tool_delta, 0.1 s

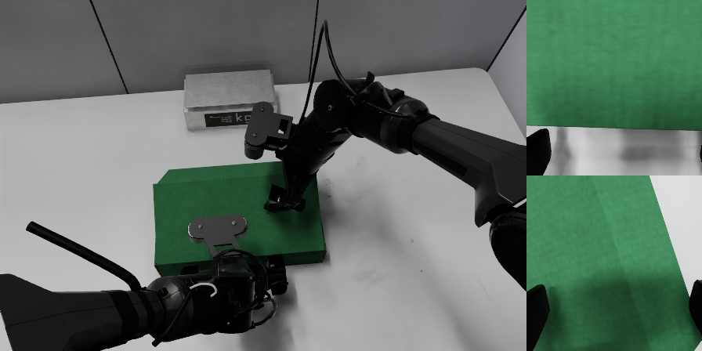R 23 569 362, -39 92 9, 21 -1 98, 92. L -44 648 236, -6 89 45, 99 1 11, 99. Camera 677, 0 84 55, 100 0 0

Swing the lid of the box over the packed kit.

R522499511515487472508 L504503501498501502501
